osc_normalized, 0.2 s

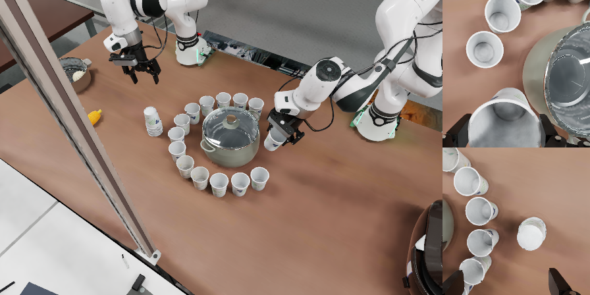R 509 -336 289, -1 16 -99, 34 -93 -15, 89. L 443 218 239, 0 -28 -96, -21 -94 27, 72. Camera 1142 422 1090, -51 -33 -80, -53 85 -1

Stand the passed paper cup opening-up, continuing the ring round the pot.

[0.010, -0.064, -0.264, -0.064, -0.001, 0.003, -1.00, -0.017, 0.057, -0.136, 0.190, 0.014, 0.017, 0.29]
